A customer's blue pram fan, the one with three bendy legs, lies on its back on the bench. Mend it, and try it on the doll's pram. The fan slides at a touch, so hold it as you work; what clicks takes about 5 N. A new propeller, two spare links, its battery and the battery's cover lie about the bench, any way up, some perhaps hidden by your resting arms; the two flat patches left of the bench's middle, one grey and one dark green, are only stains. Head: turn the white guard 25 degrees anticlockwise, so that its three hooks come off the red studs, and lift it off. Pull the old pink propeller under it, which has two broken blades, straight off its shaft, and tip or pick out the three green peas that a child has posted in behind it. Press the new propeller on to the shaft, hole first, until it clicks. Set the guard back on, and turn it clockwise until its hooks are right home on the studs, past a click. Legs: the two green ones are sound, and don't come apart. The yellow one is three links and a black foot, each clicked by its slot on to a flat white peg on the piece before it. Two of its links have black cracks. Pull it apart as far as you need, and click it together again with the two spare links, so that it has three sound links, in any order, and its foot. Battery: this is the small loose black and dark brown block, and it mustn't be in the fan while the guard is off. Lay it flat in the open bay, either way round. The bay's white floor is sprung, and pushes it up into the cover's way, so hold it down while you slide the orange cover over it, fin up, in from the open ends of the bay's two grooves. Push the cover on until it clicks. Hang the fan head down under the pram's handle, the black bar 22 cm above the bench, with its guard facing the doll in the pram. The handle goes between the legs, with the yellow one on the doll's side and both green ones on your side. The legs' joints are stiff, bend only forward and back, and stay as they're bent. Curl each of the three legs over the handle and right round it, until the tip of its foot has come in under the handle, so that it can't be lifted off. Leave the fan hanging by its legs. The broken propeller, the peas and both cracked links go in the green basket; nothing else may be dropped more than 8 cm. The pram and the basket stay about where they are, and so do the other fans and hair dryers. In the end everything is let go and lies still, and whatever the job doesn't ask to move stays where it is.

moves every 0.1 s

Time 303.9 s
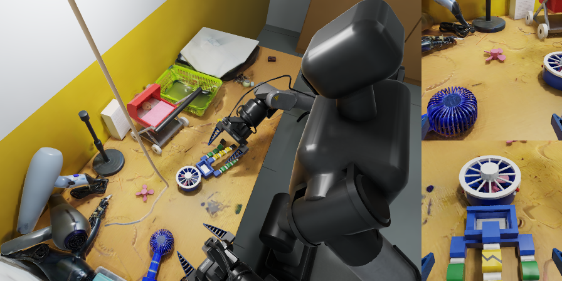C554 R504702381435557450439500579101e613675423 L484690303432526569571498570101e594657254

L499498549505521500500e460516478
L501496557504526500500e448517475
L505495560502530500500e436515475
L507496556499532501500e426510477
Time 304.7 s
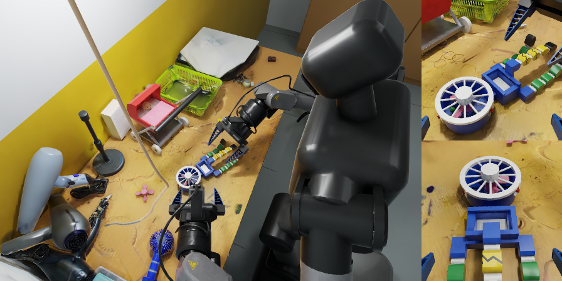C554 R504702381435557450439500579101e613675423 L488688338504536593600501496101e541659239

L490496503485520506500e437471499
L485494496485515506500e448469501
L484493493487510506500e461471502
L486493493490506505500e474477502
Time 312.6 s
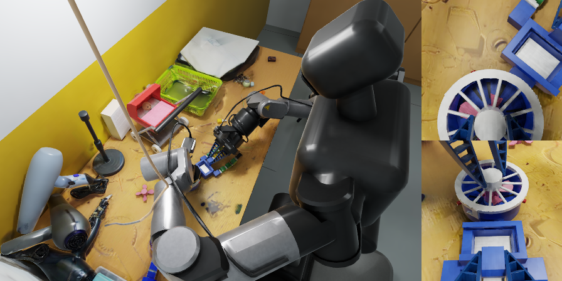C554 R497707375435557450439500579018e606678418 L477707361508591541598500479026e487626273

R502504500
R502504500
R502504500
R502504500
R502504500
R502504500
R502504500 L502495500
R502504500 L502489500
R502504500 L500485501
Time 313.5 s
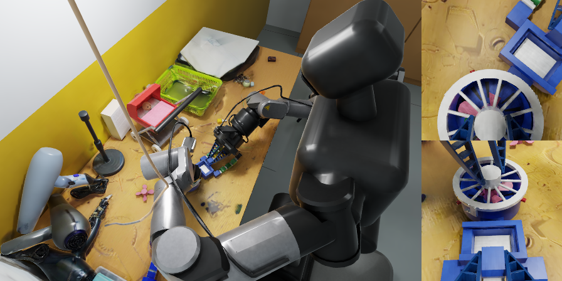C554 R497707375435556450439500579018e607678418 L478705360509591540598500479026e487624272

R501503501 L500483502
R501503501 L500489502
R501504502 L500495502
R501504502 L497498495500498500490
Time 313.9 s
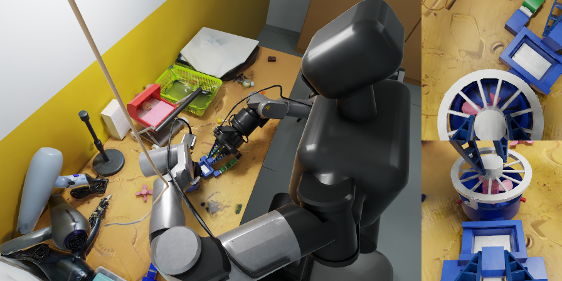C554 R497707375435556450439500579018e607678418 L478701360508591540598500479026e487623272

R501503501 L493498490500496500490
R501503501 L492498488501495499490
R501504502 L493498489501496499490
R501504502 L492498488500496500490
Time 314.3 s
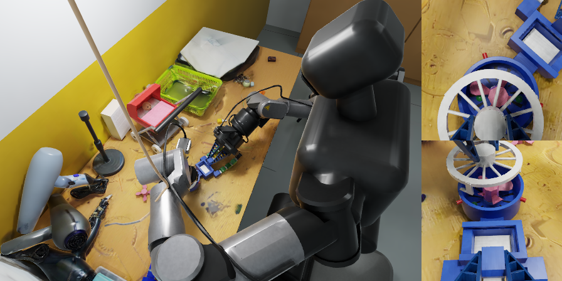C554 R497707375435556450439500579018e607678418 L474701355506591541599500485026e488621268

R501503501 L492498489500496500490
R501503501 L493498489501496500490
R501504502 L493499489501496500490
R501504502 L493500488500495500490
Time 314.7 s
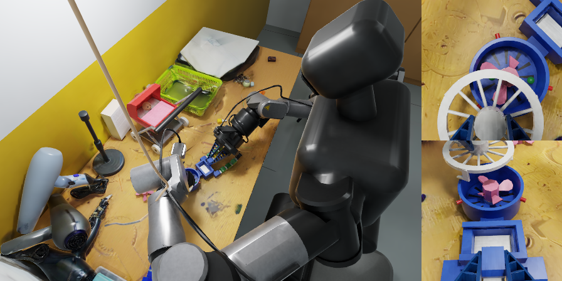C554 R497707375435556450439500579018e607678418 L471701351504591541600500491026e490620264

R501503501 L493500489500495500490
R501503501 L492500489500496500490
R501504502 L492501488501496500490
R501504502 L492501488501495500490
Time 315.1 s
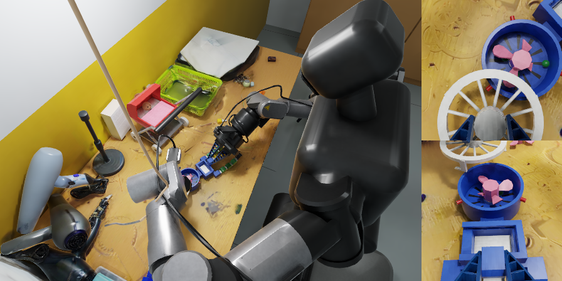C554 R497707375435556450439500579018e607678418 L468702346501591542600500497026e491619260

R501503501 L494501490500496500490
R501503501 L495502492500496500490
R501504502 L494504491500495500490
R501504502 L493506489500495500490
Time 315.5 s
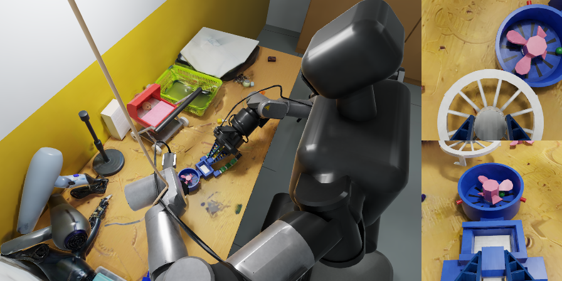C554 R497707375435556450439500579018e607678418 L466703342499591542600500503026e493618258

R501503501 L493506488500496500490
R501503501 L492506487500495500490
R501504502 L492507487500495500490
R501504502 L495505491500496500490
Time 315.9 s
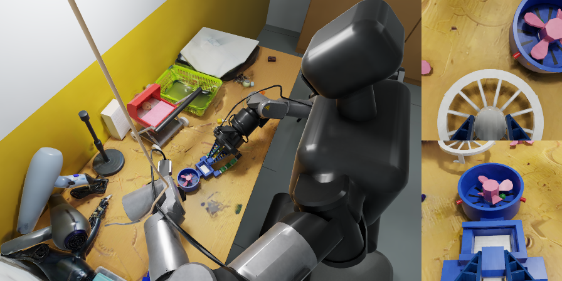C554 R497707375435556450439500579018e607678418 L463705338496591541600500509026e494619256

R501503501 L496506492500497500490
R501503501 L495508492500497500490
R501504502 L495509491500497500490
R501504502 L497508495
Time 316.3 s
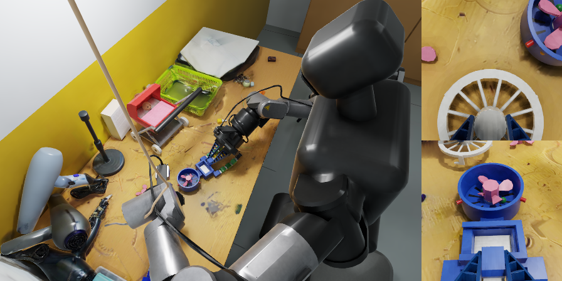C554 R497707375435556450439500579018e607678418 L461708335495591541599500513026e495619255

R501503501 L498509497
R501503501 L500508499
R501504502 L500507500
R501504502 L500505500
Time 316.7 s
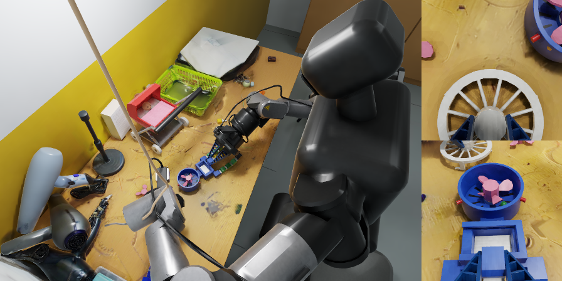C554 R497707375435556450439500579018e607678418 L461711335494591541599500513026e494621255

R501503501 L500504500
R501503501 L499502499
R501504502
R501504502 L500500500500499500514
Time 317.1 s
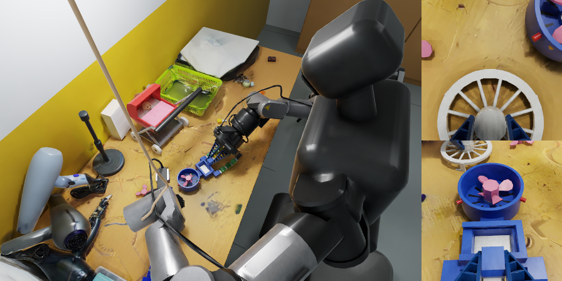C554 R497707375435556450439500579018e607678418 L461712335494591541599500513027e494621255

R501503501 L500500500500499500511
R501503501 L500500500500500500509
R501504502
R501504502
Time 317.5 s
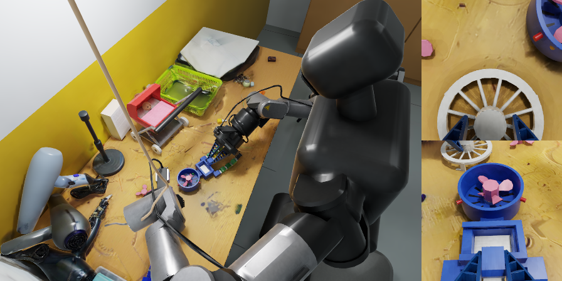C554 R497707375435556450439500579018e607678418 L461712334494591541599500514036e495620255

R501503501
R501503501 L500476500
R501504502 L500452500
R501504502 L496463502
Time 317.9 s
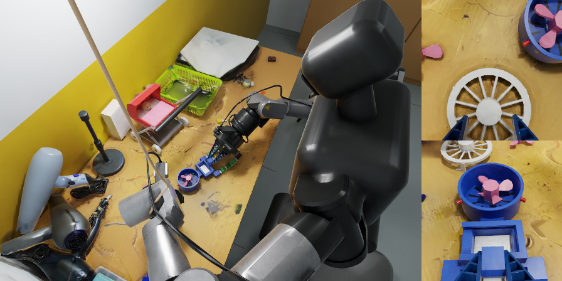C554 R497707375435556450439500579018e607678418 L461701334494591541599500514037e495616254

R501503501 L498488502
R501503501
R501504502
R501504502
R501503501
R501503501
R501504502
R501504502 L501501503500502500500e498502503
R501503501 L505503513499509500500e493508510
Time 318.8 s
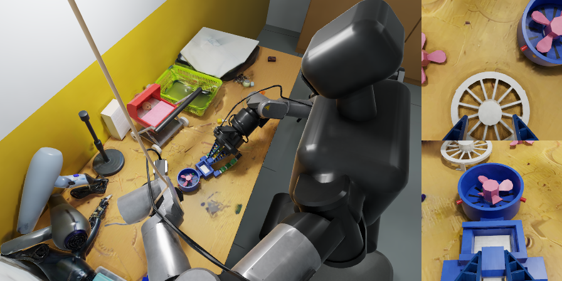C554 R497707375435556450439500579018e607678418 L462700335496591541600500510037e495616255

R501503501 L512506526499517500500e488516520
R501504502 L517506537500523500500e485521528
R501504502 L522506541500527500500e485522534
R501503501 L525504543501528499500e487521537
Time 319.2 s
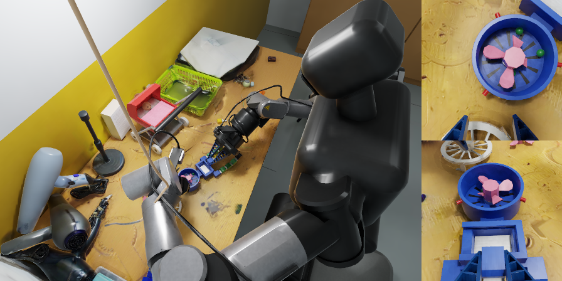C554 R497707375435556450439500579018e607678418 L470703350510592538597500474037e489624266

R501503501 L526502539502525499500e490519535
R501504502 L522501531502520499500e494515528
R501504502 L514501519501513500500e497509519
R501503501 L505500508501504500500e499503507
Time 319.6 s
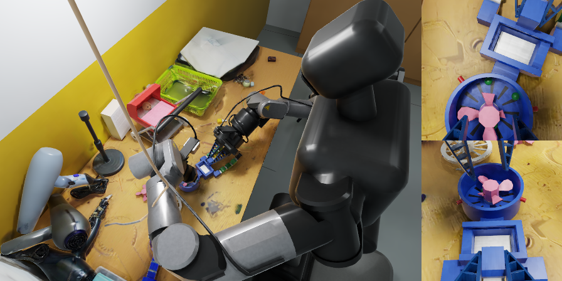C554 R497707375435556450439500579018e607678418 L478704360521591536587500451037e487629276

R501503501
R501504502
R501504502
R501503501
R501503501
R501504502
R501504502
R501503501
R501503501 L499502500
R501504502 L499505500
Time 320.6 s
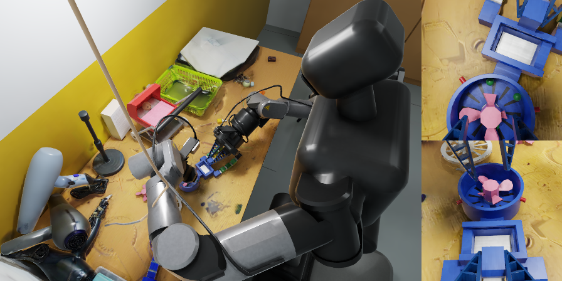C554 R497707375435556450439500579018e607678418 L478705360520591537587500451037e487629276

R501504502 L500506500
R501503501 L501507500
R501503501 L501506500
R501504502 L501506500
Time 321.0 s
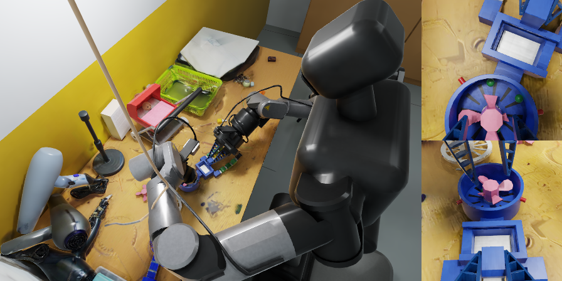C554 R497707375435556450439500579018e607678418 L478706360520591537587500451037e487630277

R501504502 L501505500
R501503501 L501506499
R501503501 L501505500
R501504502 L501505500
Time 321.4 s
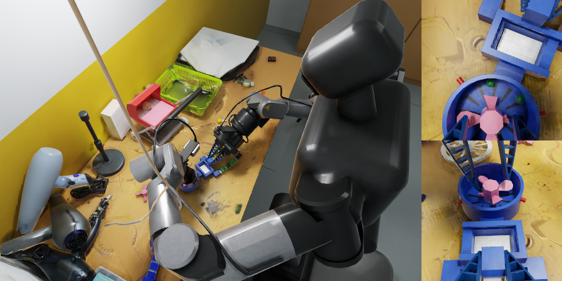C554 R497707375435556450439500579018e607678418 L478708360520591537587500451037e487631277

R501504502 L501505500
R501503501 L501506499
R501503501 L501506499
R501504502 L501505500
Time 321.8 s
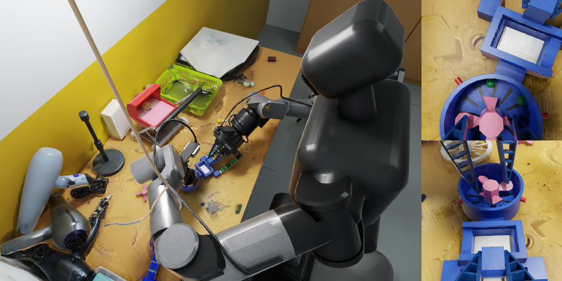C554 R497707375435556450439500579018e607678418 L478710360520591537587500451037e487632277

R501504502 L501505500
R501503501 L501504500
R501503501 L501503499499501500463
R501504502 L501502500499501500463
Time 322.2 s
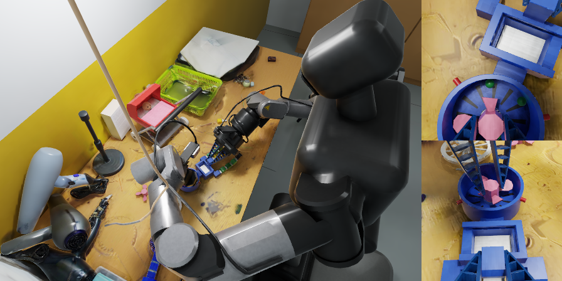C554 R497707375435556450439500579018e607678418 L478711360521591537587500451021e487633277

R501504502 L501501500500500500478
R501503501 L500501500500500500481
R501503501 L500501500500500500481
R501504502 L500501500500500500481
R501504502
R501503501
R501503501
R501504502
R501504502
R501503501
R501503501
R501504502
R501504502 L501496500
R501503501 L501492500
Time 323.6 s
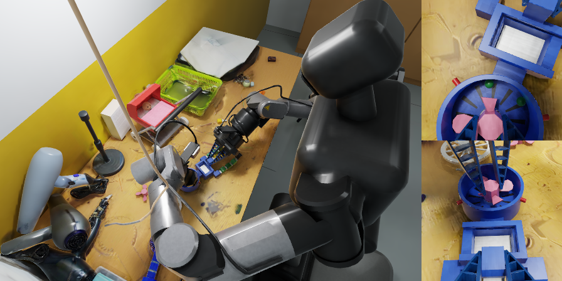C554 R497707375435556450439500579018e607678418 L478711360521591537587500451019e487632277

R501503501 L500489500
R501503502 L500487501
R501503502 L500486501
R501503502 L500487501
